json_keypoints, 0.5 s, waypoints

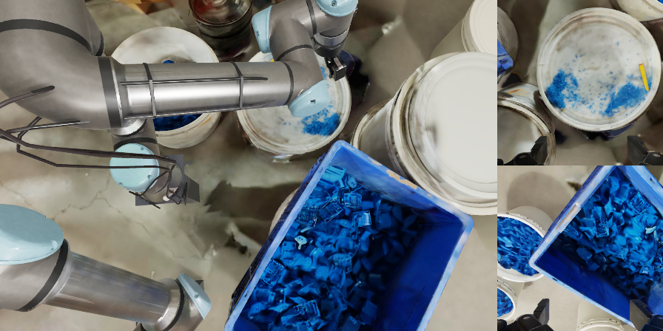R 374 -277 930, 49 1 -87, -3 100 0, 87. L 531 488 723, 21 14 -97, -36 93 5, 88. Camera 283 71 1434, 2 19 -98, 100 -8 0
{"right": {"points": [315.5, -278.9, 1034.6, 375.9, -330.8, 930.1, 372.4, -223.5, 929.9]}, "left": {"points": [506.0, 471.6, 838.9, 512.1, 538.3, 725.7, 550.8, 438.1, 719.9]}}

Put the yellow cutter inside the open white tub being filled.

{"left": {"points": [505.7, 615.7, 680.3, 488.8, 677.3, 565.4, 544.3, 585.4, 558.3]}}
